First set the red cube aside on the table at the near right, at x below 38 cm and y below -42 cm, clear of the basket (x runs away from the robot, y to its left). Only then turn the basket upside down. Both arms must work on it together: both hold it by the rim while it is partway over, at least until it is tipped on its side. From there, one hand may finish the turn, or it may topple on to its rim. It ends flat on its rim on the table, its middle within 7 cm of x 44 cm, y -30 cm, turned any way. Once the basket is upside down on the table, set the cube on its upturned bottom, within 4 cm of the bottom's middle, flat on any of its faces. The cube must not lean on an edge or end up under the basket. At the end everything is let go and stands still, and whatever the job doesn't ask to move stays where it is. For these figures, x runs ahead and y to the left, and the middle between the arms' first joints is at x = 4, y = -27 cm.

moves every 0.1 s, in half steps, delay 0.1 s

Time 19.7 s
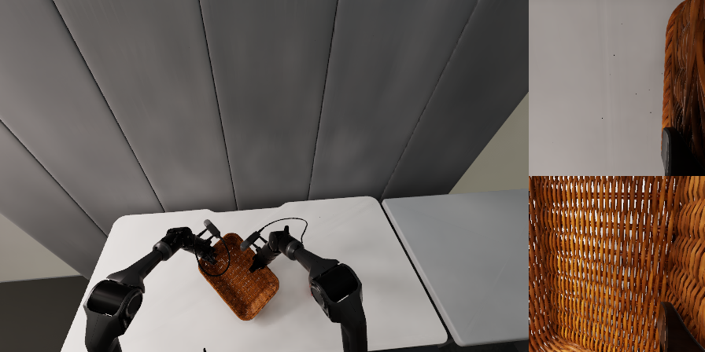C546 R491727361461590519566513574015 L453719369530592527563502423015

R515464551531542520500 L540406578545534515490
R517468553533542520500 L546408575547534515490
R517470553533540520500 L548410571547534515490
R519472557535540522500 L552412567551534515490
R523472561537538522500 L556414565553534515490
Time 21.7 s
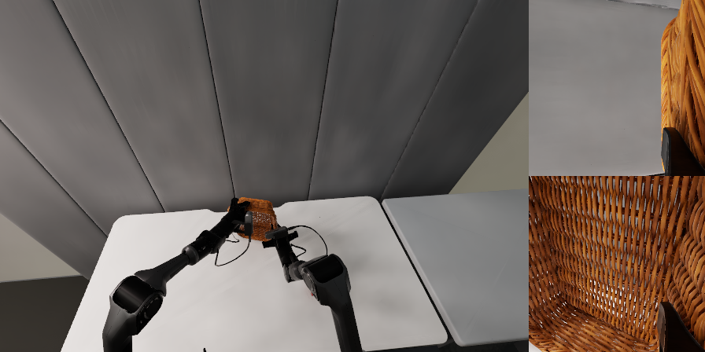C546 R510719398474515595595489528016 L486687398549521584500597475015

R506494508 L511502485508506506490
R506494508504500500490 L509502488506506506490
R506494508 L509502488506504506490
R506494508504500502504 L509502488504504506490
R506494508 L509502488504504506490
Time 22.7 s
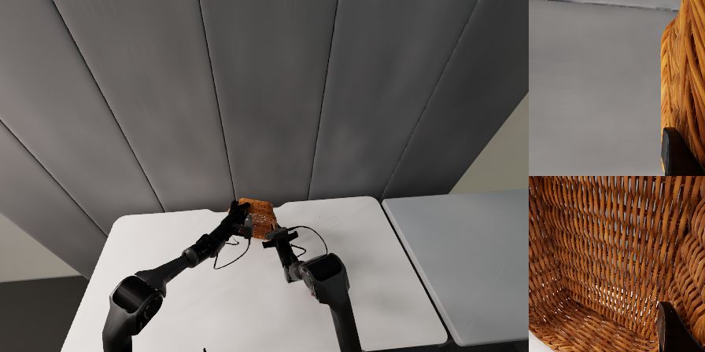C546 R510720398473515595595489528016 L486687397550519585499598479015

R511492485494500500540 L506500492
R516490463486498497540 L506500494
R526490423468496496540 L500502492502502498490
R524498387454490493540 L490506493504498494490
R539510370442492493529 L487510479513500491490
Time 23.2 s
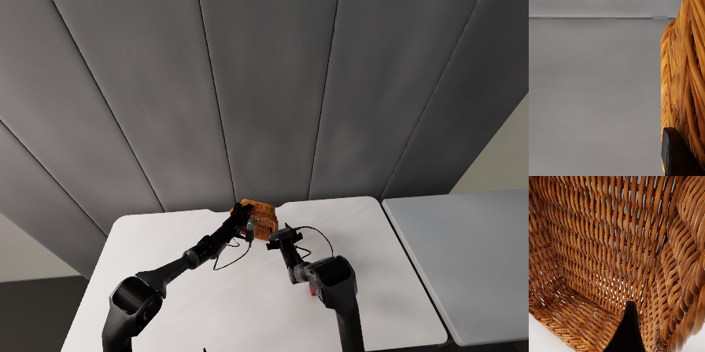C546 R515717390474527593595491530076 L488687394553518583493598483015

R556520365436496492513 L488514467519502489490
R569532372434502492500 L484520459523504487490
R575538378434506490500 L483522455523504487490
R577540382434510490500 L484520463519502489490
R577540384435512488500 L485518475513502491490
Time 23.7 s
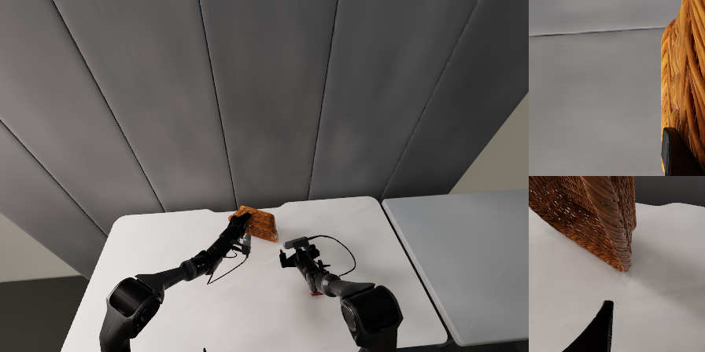C546 R530720367478564574596500528088 L487689385557501582497600501015

R579540384433514486500 L489514489504500492490
R579540382431514486500 L490510499500498492490
R572536390435516486500 L492508508496496492490
R566526402439514486500 L491508510494496492490
R546516425453510489500 L491508510494496492490
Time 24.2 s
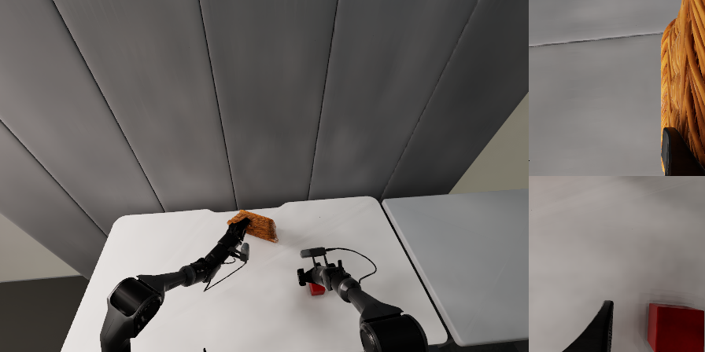C546 R547727346492591540599502515088 L486690382558498581497600505015

R535510440462508492500 L491508510494496492490
R516504461478504495500 L491506510494498492490
R505500476490500497500 L494506508496498494490
R497500486 L496506506
R495498490 L500504504
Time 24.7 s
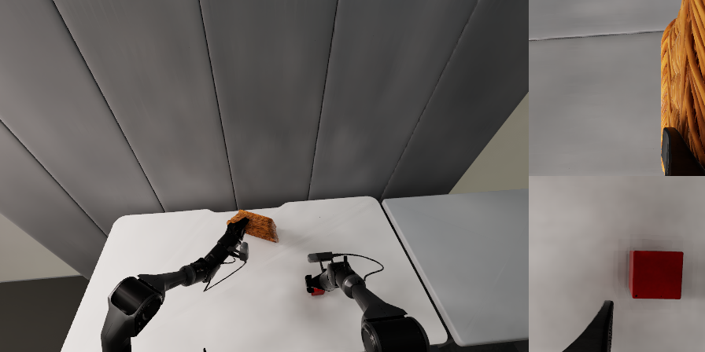C546 R552728340497596526599500511088 L485690383557497582500600504015

R495500490
R495500490
R495500490
R496502492
R496504492
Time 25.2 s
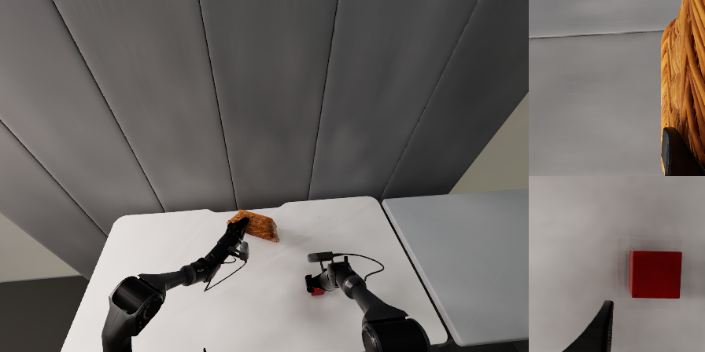C546 R552728340497596527599500511088 L485690383557496582501600504015

R498504494
R498502496
hold
hold
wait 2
L523508481492502504540
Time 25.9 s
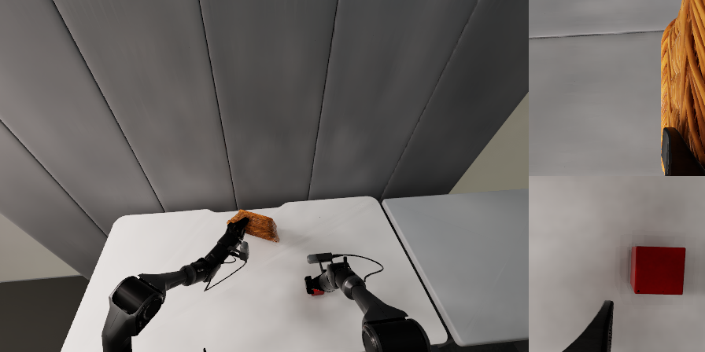C546 R551728339497597526599500511088 L485690383557497582501600503015

L546514463486502505540
L535518440476502505540
L512506429474498503540
L486506425470496500540
L478510425466496500527
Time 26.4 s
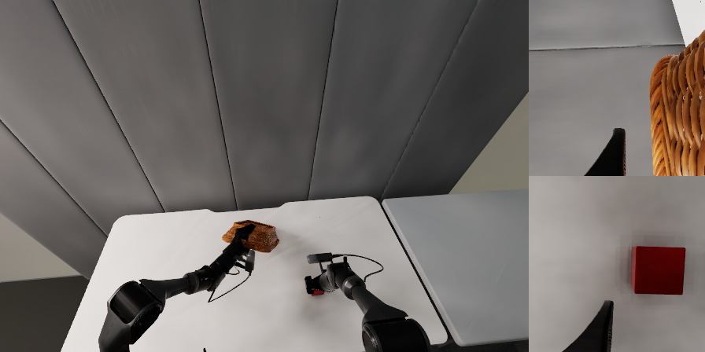C546 R551728339497597526599500511088 L490699372557518580493598483088

L478526427460498500511
L480538429456498499500
L482550435458498500500
L484560437458496500500
L485566443464496500500
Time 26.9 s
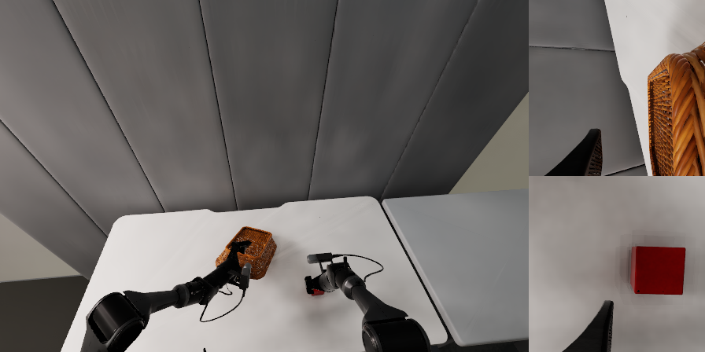C546 R551728339497597526599500511088 L485714357554548570487586451099

L485566447470494498500
L485560453480496497500
L483560455488498497500
L480546457496498494500
L482532459504498492500
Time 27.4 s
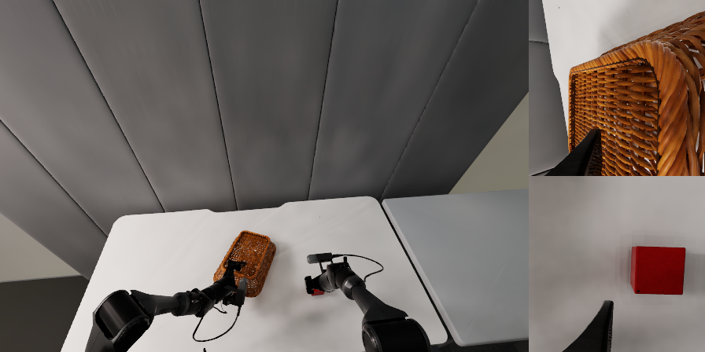C546 R551728339497597526599500511088 L479732345549564560484574434099

R502518506 L489514455509500490500
R501534510498502500500 L495504452509502490500
R501564520 L499484454511500489500
R500588528 L499470456509500488500
R500590532 L500448468511498489500
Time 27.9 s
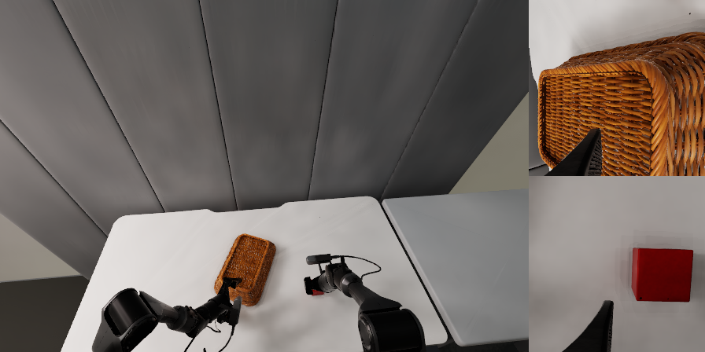C546 R551734340497597524599500511088 L476738334551564558483573434099

R500584530 L501426480515498487500
R501564526 L502424494515496489500
R501550520 L502436500510496493500
R501530514 L500458502506498494500
R501516510 L502472502504498494500
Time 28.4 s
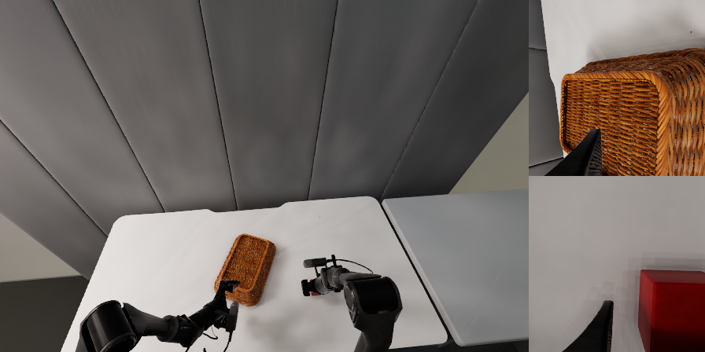C546 R551748344497597524599500511088 L476729329552560561486576437099

R502508508 L504478504506498494500
R502506508 L504478504506498494500
R502506508 L504478504506498492500
R502506506 L504478506506500492500
R502504506 L504480504506500494500
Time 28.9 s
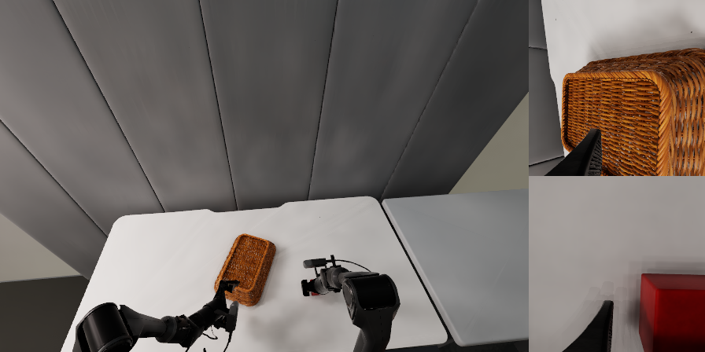C546 R551749344497597524599500511088 L476728329552560561487577437099

R502502506 L502484504504498494500
R502500504 L502490504
R502500504 L502496500
R502498504
hold
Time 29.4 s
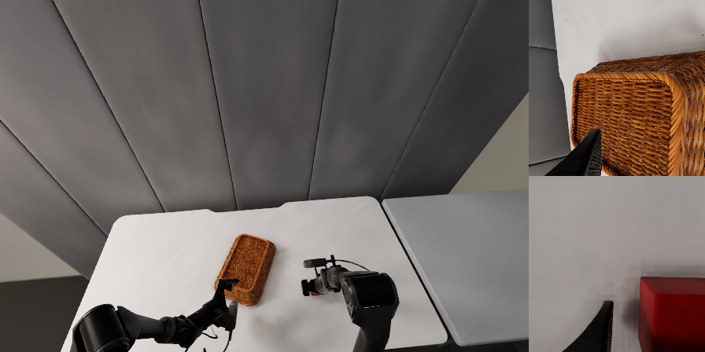C546 R551750344497597525599500511088 L476726330553557563489578439099

hold
hold
hold
R500500500500500500460 L486494501500498500500
R500500500500500500460 L474486501502494500500
R500500498500502500460 L452478499502488498500
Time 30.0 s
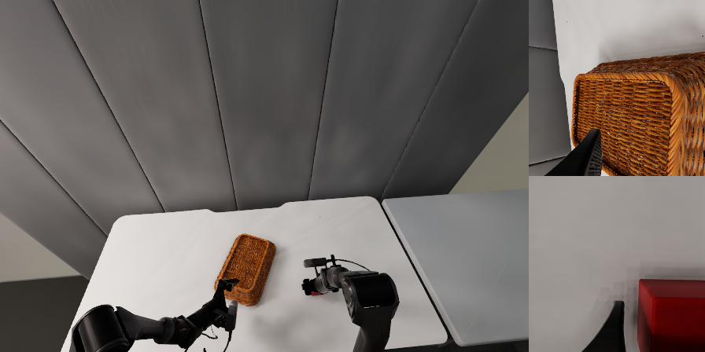C546 R551749345497597525599500511065 L476725330553556563490579439099

R500500500500500500460 L434472500502482498500
R500500500500500500460 L414472501502474498500
R500500500500500500460 L402472502502470498500
R500500498500500500460 L394478500500468498500
R500500500500500500460 L392480500500466496500
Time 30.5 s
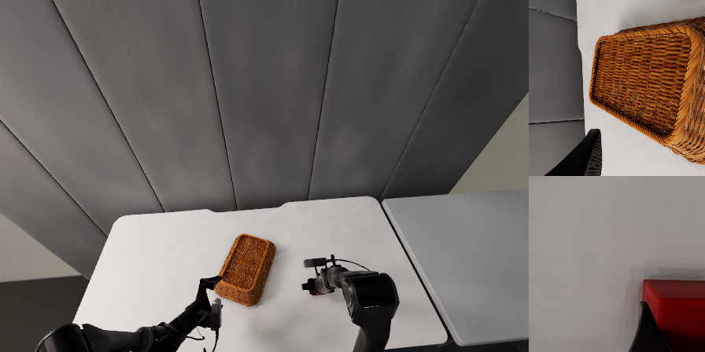C546 R551749345497597525599500510041 L461718330545552573502581441099

R500478500500498498490 L402484500500468498500
R500454500500496496490 L414488501502470498500
R500410498500494494490 L434492500500476498500
R500380498502492492490 L450496499500482500500
R468370504502484494490 L470498500500490500500
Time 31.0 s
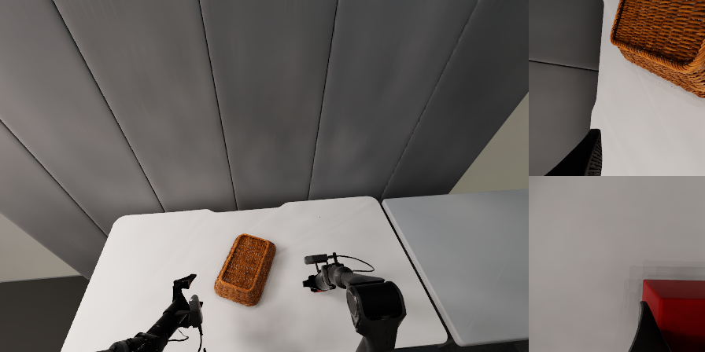C546 R552741346499596526599498512041 L444713330531548582517582446099

R437372512502476496490 L484504499
R393414522498466500490 L492506498
R364452528494462504490 L496506498
R346482531492462506490 L496504500
R342498531492464506490 L498504500
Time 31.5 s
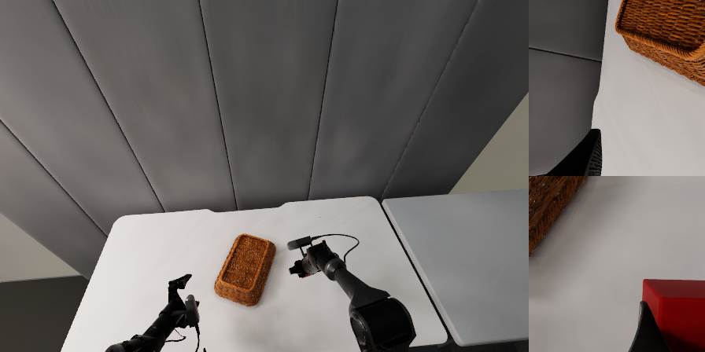C546 R531721353493596527594497534041 L441713330528548583519582446099

R340502533494466504490
R338500535498466504490
R340498535502468506490
R342496533504472508490
R358512528502476506490
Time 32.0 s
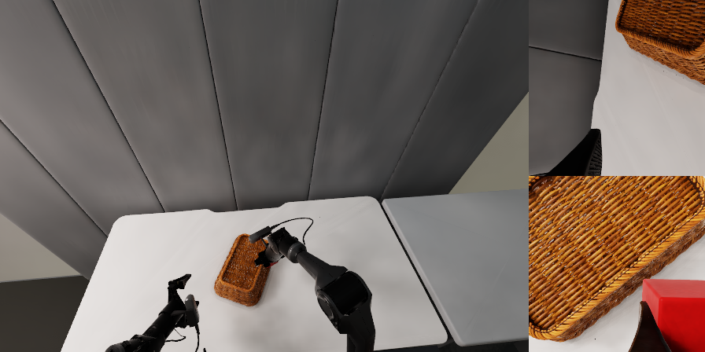C546 R498722363484595525584500554041 L441713330528548583519582446099

R377528521500478502490
R421544508496484498490
R458550498492490494490
R484542491490494491490
R496532492490496491490
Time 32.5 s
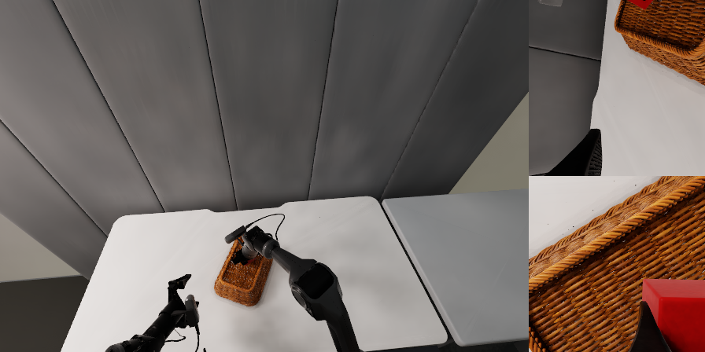C546 R482731366483596522579500562041 L441713330528548583519582446099

R498516492494498496490
R498506494
R498500494
R498500494
R498500494
R498500494
R498500494
R498500494
R500500496
R500500496
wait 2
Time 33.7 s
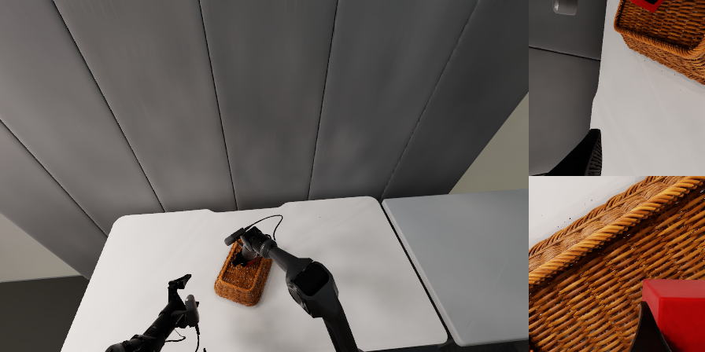C546 R482733366485597520578500563041 L441713330528548583519582446099

R500498498498500500540
R500498498498500500540
R502482496500500500540
R502468496500500500522
R507440490500500502507
R509412486
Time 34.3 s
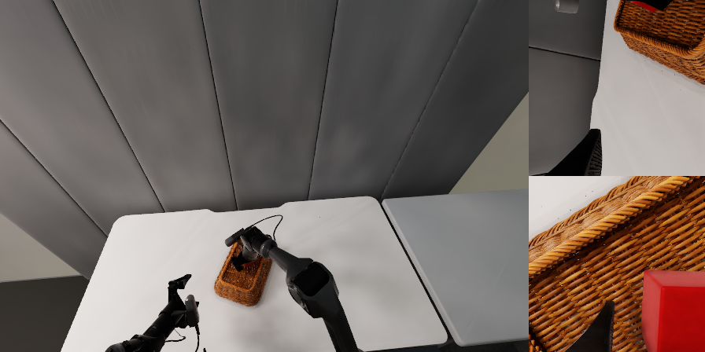C546 R483731364486597518578500563088 L441713330528548583519582446099

R511400485
R513400487
R511418489
R506436492
R504460496
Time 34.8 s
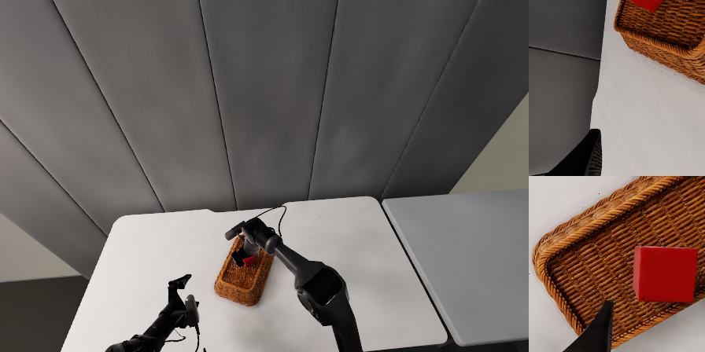C546 R486714361486597518578500563088 L441713330528548583519582446099

R500478500
R498486502
R498488502
R498486502
R498488502
R498490502
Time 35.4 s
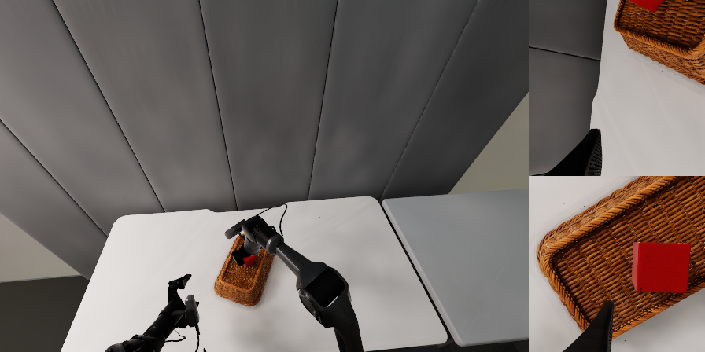C546 R486712361486597518578500563088 L441713330528548583519582446099

R498492502
R500494502
hold
hold
hold
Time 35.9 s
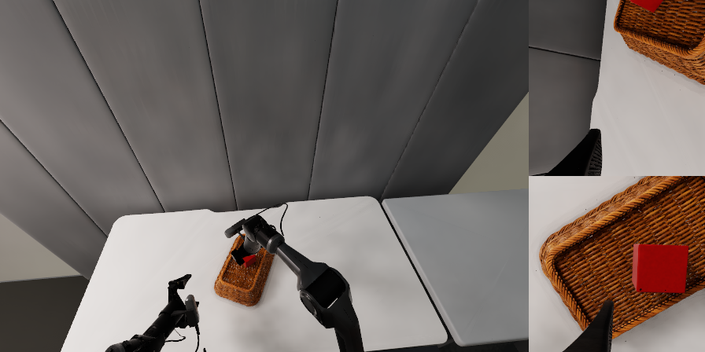C546 R486711361485597518578500563088 L441713330528548583519582446099

hold
hold
hold
hold
hold
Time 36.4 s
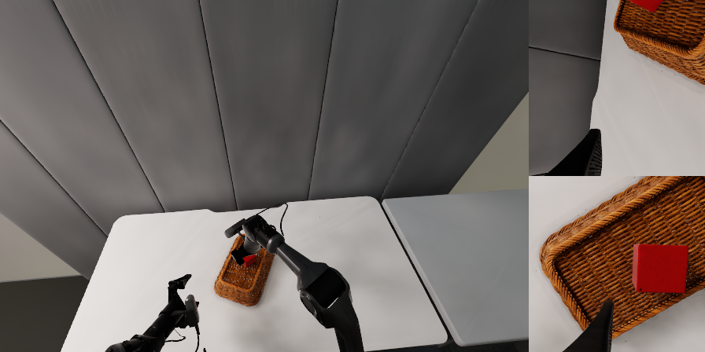C546 R486711361485597518578500563088 L441713330528548583519582446099

hold
hold
hold
hold
hold
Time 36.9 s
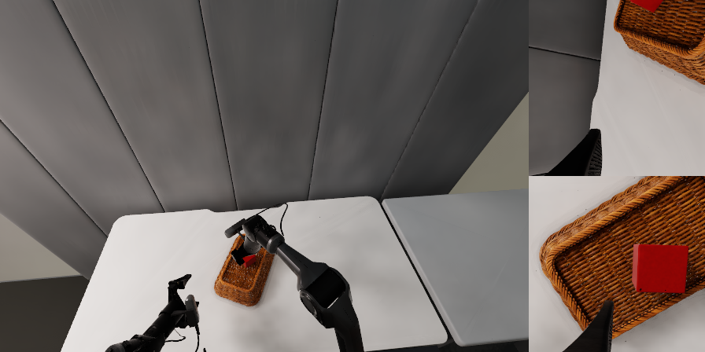C546 R486711361485597518578500563088 L441713330528548583519582446099

done
